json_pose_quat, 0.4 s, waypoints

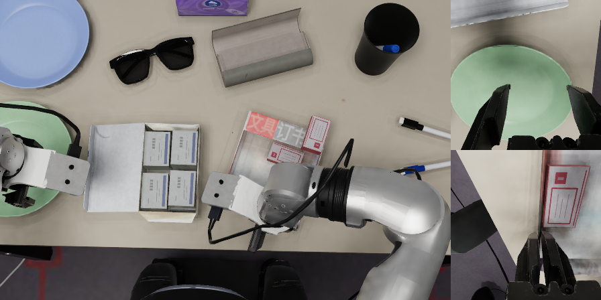R 204 -74 23, 0 1 -100, 96 -28 0, 2. L 247 272 79, -1 0 -100, -99 17 1, 57. Camera 94 -10 905, 24 1 -97, 3 -100 0
{"right": {"position": [0.204, -0.074, 0.023], "rotation": [0.002, -0.801, -0.599, -0.004], "gripper": 0.002}, "left": {"position": [0.247, 0.272, 0.079], "rotation": [0.004, 0.646, -0.763, -0.004], "gripper": 0.057}}

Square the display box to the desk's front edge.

{"right": {"position": [0.206, -0.085, 0.020], "rotation": [-0.002, -0.764, -0.645, 0.001], "gripper": 0.000}}
